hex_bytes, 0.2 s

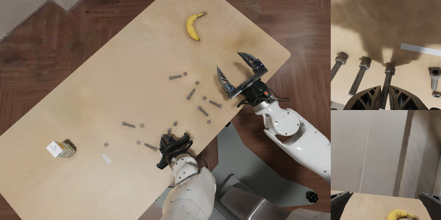R 206 710 323, -62 -11 78, 78 -16 60, 79. L -16 847 94, -36 74 57, -65 24 -72, 8. Camera 892, -1 97 23, 100 1 0

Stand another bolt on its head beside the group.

80080080080080080000081B80481E7F680C844F47
